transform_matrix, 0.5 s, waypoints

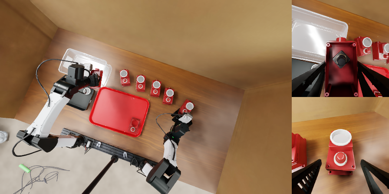R 434 -397 51, 80 -25 -55, -30 -96 0, 93. L 448 250 185, 47 0 -88, 24 -96 13, 67. Camera 365 -132 944, 10 4 -99, 34 -94 0
right matrix: 0.523 -0.295 0.800 0.434 -0.163 -0.955 -0.246 -0.397 0.837 -0.001 -0.547 0.051; gripper: 0.093
left matrix: 0.847 0.241 0.474 0.448 0.272 -0.962 0.003 0.250 0.457 0.126 -0.881 0.185; gripper: 0.067

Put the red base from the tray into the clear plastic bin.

right matrix: 0.545 -0.288 0.787 0.432 -0.163 -0.958 -0.237 -0.395 0.822 0.001 -0.569 0.026
left matrix: 0.871 0.054 0.489 0.499 0.162 -0.970 -0.182 0.293 0.464 0.238 -0.853 0.192; gripper: 0.026
